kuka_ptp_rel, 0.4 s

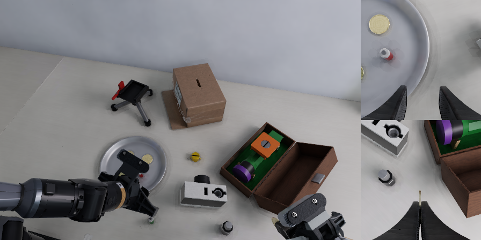R joints -23 50 -27 34 59 -75, 176 -241 151, 41 39 -83, 70 -72 1, 1. L joints -61 84 -33 39 28 -73, 200 93 77, 46 -15 -88, -32 -95 0, 32. Camera 1 -67 688, 58 15 -80, 25 -97 0

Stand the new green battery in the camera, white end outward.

R: GRIP(0.0)
L: PTP_REL {A1 -7.99, A2 0.20, A3 1.66, A4 4.52, A5 -0.36, A6 -7.35}
L: GRIP(32.0)
